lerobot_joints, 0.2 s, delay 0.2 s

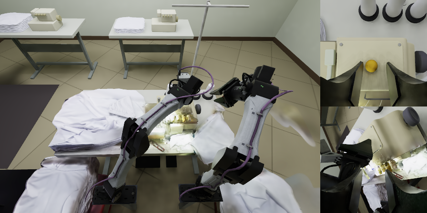R joints -30 89 108 -70 -37 32, 341 -271 342, 73 27 -62, -41 -54 -73, 39. L joints -46 126 130 -50 -37 -33, 441 -126 224, 82 1 -57, 2 -100 1, 40. Camera -117 5 829, 63 -3 -77, -2 -100 2
{"right_j1.pos": -29.8, "right_j2.pos": 88.6, "right_j3.pos": 107.8, "right_j4.pos": -70.3, "right_j5.pos": -37.3, "right_j6.pos": 31.8, "right_grip.pos": 45, "left_j1.pos": -46.3, "left_j2.pos": 126.1, "left_j3.pos": 129.8, "left_j4.pos": -49.6, "left_j5.pos": -36.9, "left_j6.pos": -32.5, "left_grip.pos": 45}

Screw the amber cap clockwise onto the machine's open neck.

{"right_j1.pos": -29.8, "right_j2.pos": 88.6, "right_j3.pos": 107.8, "right_j4.pos": -70.3, "right_j5.pos": -37.3, "right_j6.pos": 31.8, "right_grip.pos": 45, "left_j1.pos": -47.0, "left_j2.pos": 127.1, "left_j3.pos": 131.5, "left_j4.pos": -51.6, "left_j5.pos": -40.6, "left_j6.pos": -34.4, "left_grip.pos": 46}
